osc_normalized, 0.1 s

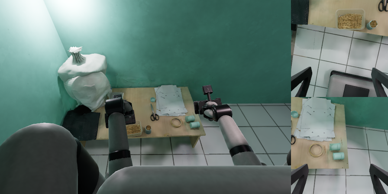R 594 -270 418, 75 -12 -66, 2 -98 20, 89. L 479 184 421, 38 8 -92, 20 -98 0, 89. Base. Camera 64 62 1030, 69 0 -72, 0 -100 0

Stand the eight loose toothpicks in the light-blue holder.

[0.000, 0.000, 0.000, 0.000, 0.000, 0.000, -0.98, 0.000, 0.000, 0.000, 0.000, 0.000, 0.000, -0.99, 0.030, -0.012, 0.000]
